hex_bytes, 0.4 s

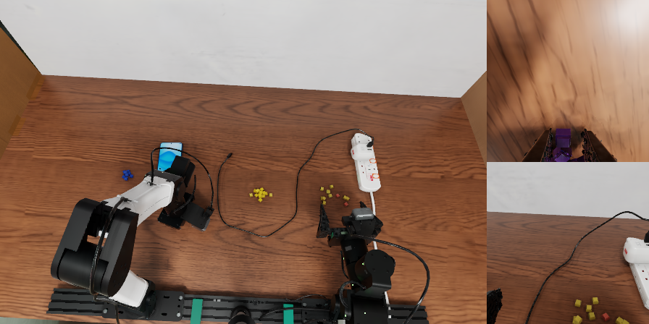R 267 714 243, -5 12 99, 100 -5 5, 95. L -167 871 259, -1 100 -2, -35 -2 -94, 17. Camera 884, 2 89 46, 100 -2 0

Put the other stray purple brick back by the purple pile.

8008008008008008000007DC77B69D8C67F0730D10
